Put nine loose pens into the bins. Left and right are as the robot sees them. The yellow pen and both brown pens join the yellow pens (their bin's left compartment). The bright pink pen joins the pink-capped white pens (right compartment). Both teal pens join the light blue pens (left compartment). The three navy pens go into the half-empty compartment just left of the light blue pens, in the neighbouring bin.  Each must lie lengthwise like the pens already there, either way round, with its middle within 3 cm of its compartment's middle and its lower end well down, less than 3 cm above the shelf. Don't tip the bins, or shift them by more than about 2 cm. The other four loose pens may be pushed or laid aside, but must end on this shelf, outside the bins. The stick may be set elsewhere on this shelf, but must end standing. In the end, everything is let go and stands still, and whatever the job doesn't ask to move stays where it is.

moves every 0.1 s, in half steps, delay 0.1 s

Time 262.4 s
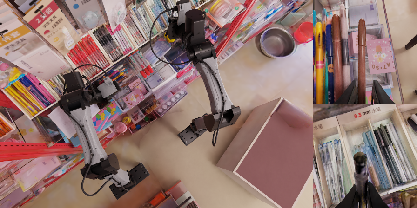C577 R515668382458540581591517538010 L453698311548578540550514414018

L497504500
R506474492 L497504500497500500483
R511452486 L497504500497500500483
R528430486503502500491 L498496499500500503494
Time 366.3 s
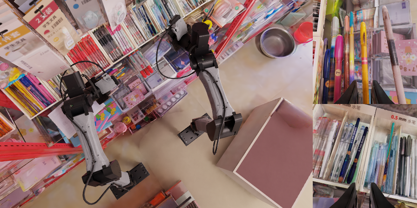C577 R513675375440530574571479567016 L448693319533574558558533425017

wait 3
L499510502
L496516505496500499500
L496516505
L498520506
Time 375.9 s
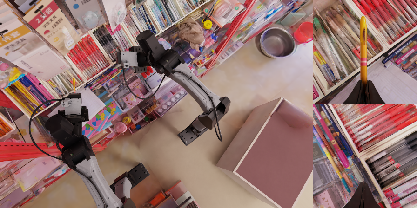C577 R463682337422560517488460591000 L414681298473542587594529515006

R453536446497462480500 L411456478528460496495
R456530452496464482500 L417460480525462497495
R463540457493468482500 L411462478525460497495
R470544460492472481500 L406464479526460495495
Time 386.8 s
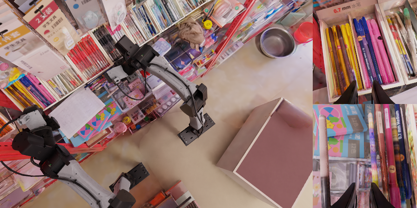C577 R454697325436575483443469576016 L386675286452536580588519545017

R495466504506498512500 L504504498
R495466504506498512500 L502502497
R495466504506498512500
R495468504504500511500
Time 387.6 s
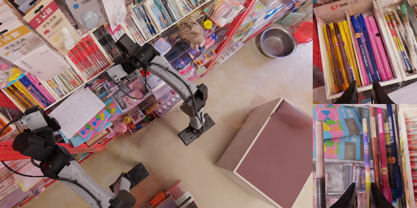C577 R453695325433572483444465575016 L386676285453536580588518544017

R502490497
R504492498
R504496498
R504502498
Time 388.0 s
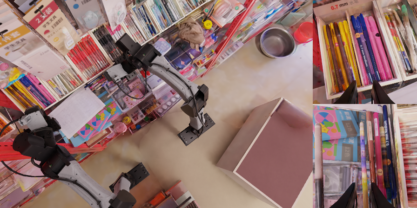C577 R453693325431571484445463575016 L386676285453536580588518544017

R503506500
R501506498
R501506498
R501504498
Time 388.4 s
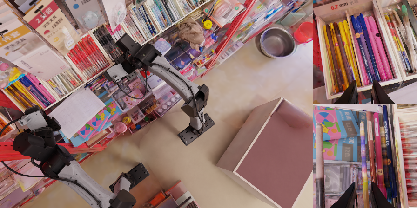C577 R453693325431571484445463575016 L386676285453536580588518544017

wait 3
R498508503500500497500
R494514505498500496500
R492516507
R492522507496500495500
R491526508495500494500
R490528510496500492500
R490534510494500491500
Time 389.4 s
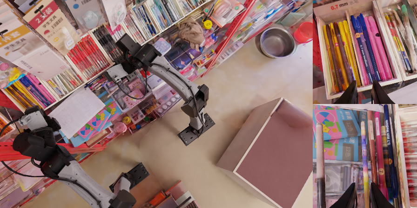C577 R453694325432571484444464575016 L386676285453536580588518544017

R489536512494500491500
R490532510496500492500
R491526508496500495500
R492522507496500495500
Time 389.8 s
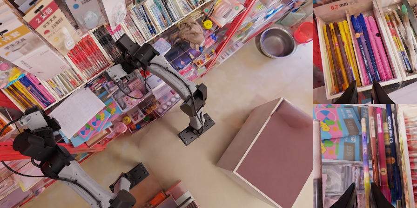C577 R453696326433572483444466575016 L386676285453536580588518544017

R492522507496500495500
R492522507496500495500
R492522507496500495500
R492518507
R496512505
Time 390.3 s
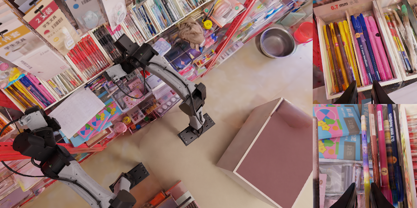C577 R452697326434573482443467576016 L386676285453536580588518544017

R499506502
R502506501
R502506501
R502506501
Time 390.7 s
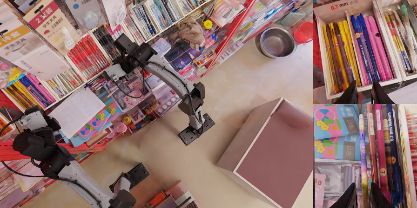C577 R452697327434573482443467576016 L386676285453536580588518544017

R502506501
R502506501
R502506501
R503506500
R502506501
R503506500
R503504500
R502506501
R503506500
R503504500
R502504501
R502504501
R502504501
R502504501500500497483
R502504501500500497483
R499502502502500501495
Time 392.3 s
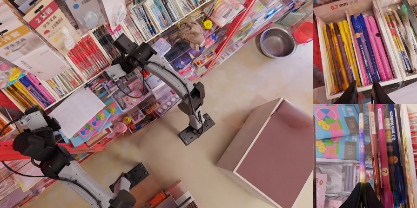C577 R452698326435573481443468576005 L386676285453536580588518544017

hold
hold
R503492500
R505484496503502502496
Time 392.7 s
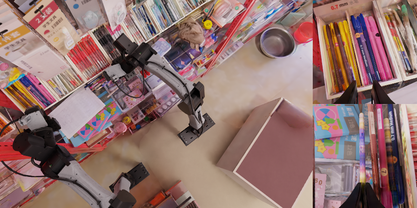C577 R452698327434573482443468576005 L386676285453536580588518544017

R508470493506502505496
R513456490508500509496
R518442486512500511496
R521428483514500515496
R518428483512500514496
R511432486511500516496
R507440488511498516496
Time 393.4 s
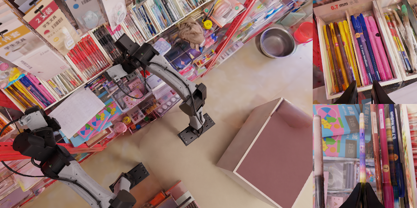C577 R454696326435574483443468576005 L386676285453536580588518544017

R503442490509498517496
R503442490509498517496
R503442490509498517496
R502446491508498516496
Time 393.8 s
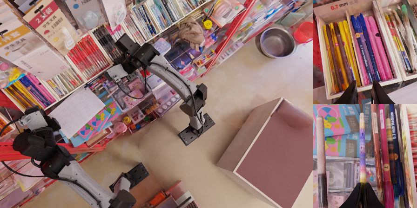C577 R455694325434573485444465575005 L386676285453536580588518544017

R498462493506498512496
R492484497502498507496
R490496500
R493500500
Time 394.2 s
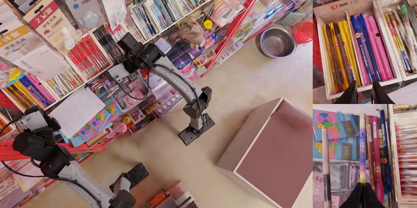C577 R455689325430571487446460574005 L386676285453536580588518544017

R494500501
R496502499
R496502499
R497506500
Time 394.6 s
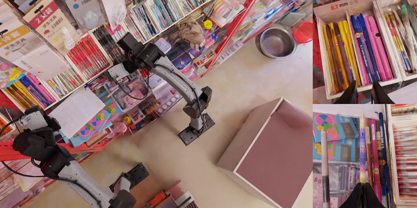C577 R455688325430570486446460574005 L386676285453536580588518544017

R498506503
R498506503
R497506500
R497508500
R500506500
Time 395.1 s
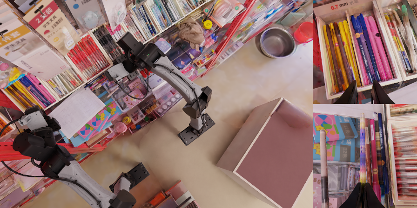C577 R455688325430570487446459574005 L386676285453536580588518544017

R502506501
hold
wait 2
R506500505498506503496
R513496510498512506496
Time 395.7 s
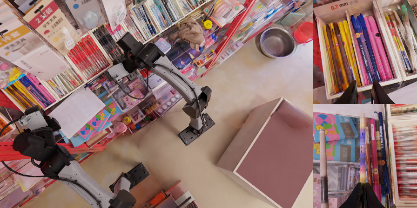C577 R454689325430570486446460574005 L386676285453536580588518544017

R525488517496526515496
R539464525497536523496
R546442532501544531496
R541430541505548536496
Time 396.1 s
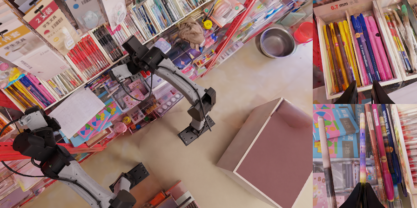C577 R460692327426567492457462582005 L386676285453536580588518544017

R539438545503550535496
R538446549502554534496
R540448553500554533496
R543446555502556534496
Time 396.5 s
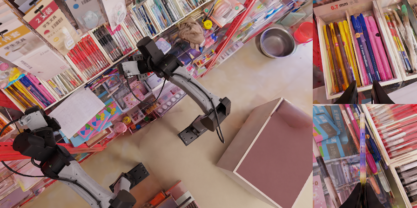C577 R466688331418557509483460590005 L386676285453536580588518544017

R548442559502556534496
R550442560502556534496
R555442567502556534496
R560446570502556534496
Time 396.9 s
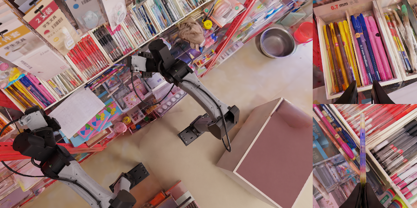C577 R473684338416547529510462592005 L386676285453536580588518544017

R568448576503556532496
R571450579503554532496
R557452564505544526496
R557452564505540526496
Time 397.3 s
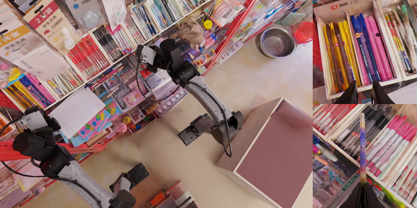C577 R483682349421539547536467587005 L386676285453536580588518544017

R560452563505540526496
R560456560506538525496
R562456560506540525496
R566452562506540525496
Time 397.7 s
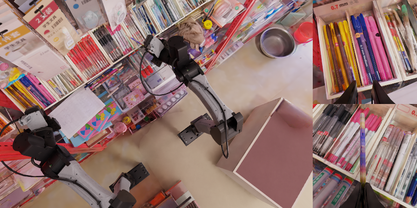C577 R489680358426533559552473581005 L386676285453536580588518544017

R560454556507538523496
R564454561507540523496
R564458564506542525496
R562464560506538522496
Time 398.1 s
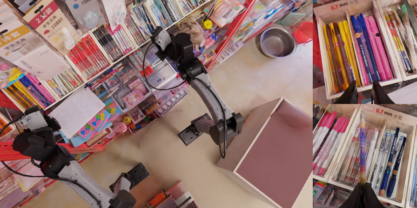C577 R498676366434527570567479571005 L386676285453536580588518544017

R558470572504538521496
R554474581503536520496
R553470588503536520496
R540458596507530518496
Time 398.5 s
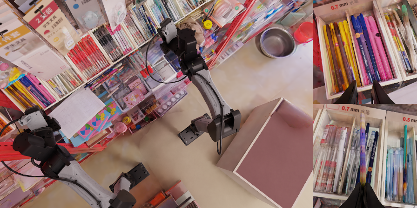C577 R505678378444527579578486561005 L386676285453536580588518544017

R526448595512524517496
R512448597515518514496
R511456568513514510496
R508464562512512507496
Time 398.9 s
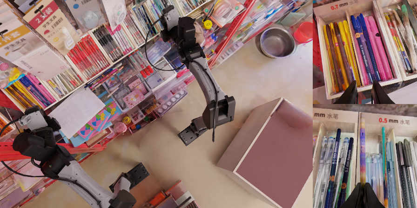C577 R505677392448525582583490555005 L386676285453536580588518544017

R508466556511510506496
R505466559512510504496
R509482544509510502496
R509492527507510500496
